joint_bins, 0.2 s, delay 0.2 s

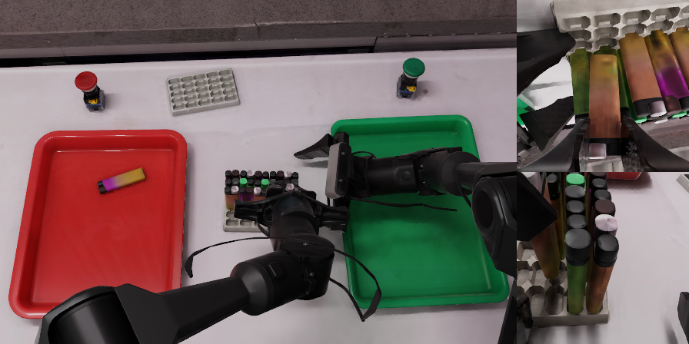R joints 3 125 -59 -93 -56 27, 373 -90 27, 19 83 -52, 98 -14 12, 100. L joints -64 119 -81 57 50 88, 332 -60 94, 72 3 -69, 9 99 14, 22. Camera -2 0 871, 43 -2 -90, -6 -100 0

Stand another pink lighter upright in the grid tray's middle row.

128 128 128 128 128 127 255 128 128 128 128 128 128 29
